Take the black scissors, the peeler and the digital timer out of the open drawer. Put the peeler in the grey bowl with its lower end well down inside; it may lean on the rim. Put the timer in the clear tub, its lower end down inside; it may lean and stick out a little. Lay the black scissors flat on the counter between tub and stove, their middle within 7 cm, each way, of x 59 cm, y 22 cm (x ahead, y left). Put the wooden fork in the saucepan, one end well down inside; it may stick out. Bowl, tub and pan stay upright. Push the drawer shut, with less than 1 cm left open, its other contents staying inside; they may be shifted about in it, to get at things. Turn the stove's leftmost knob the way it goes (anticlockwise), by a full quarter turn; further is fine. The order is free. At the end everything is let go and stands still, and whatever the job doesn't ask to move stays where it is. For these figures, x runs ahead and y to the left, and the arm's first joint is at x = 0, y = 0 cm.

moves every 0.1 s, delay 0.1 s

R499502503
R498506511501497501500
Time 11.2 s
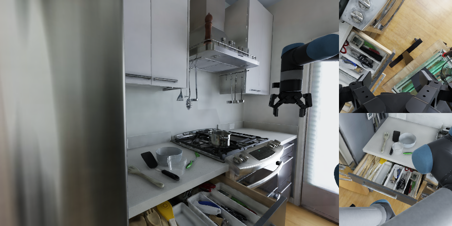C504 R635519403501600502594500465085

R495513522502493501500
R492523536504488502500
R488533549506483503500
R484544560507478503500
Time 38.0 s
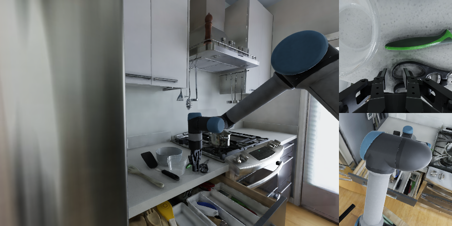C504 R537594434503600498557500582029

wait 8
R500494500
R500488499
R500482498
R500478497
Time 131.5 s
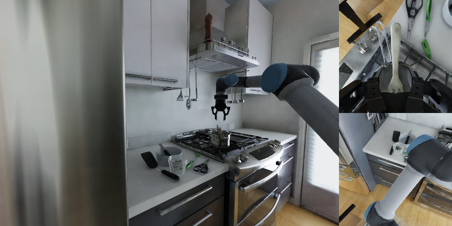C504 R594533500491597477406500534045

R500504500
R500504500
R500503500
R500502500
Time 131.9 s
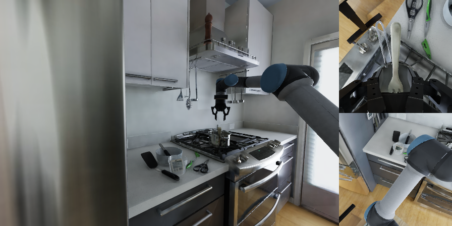C504 R594533500491597477406500534045

hold
hold
hold
hold
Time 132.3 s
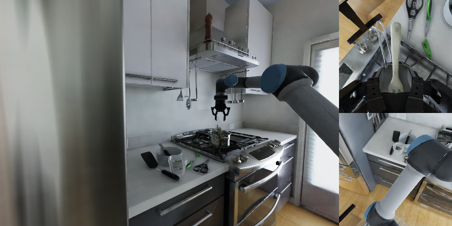C504 R594534500491597476406500534045

hold
hold
hold
hold
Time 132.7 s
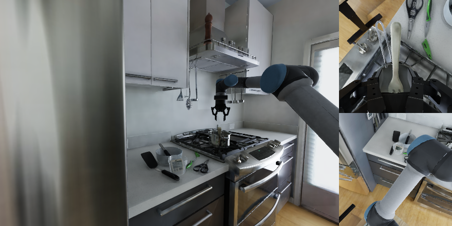C504 R594534500491597476406500534045

hold
hold
hold
hold
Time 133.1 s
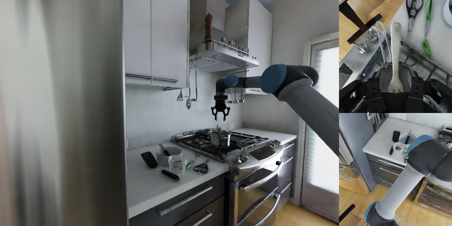C504 R594534500491597476406500534045

hold
hold
hold
hold
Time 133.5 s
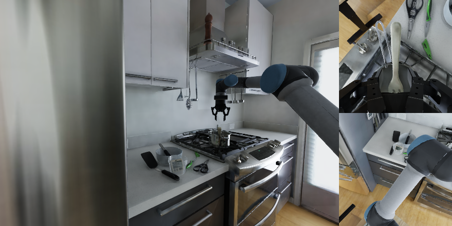C504 R594534500491597476406500534045

done
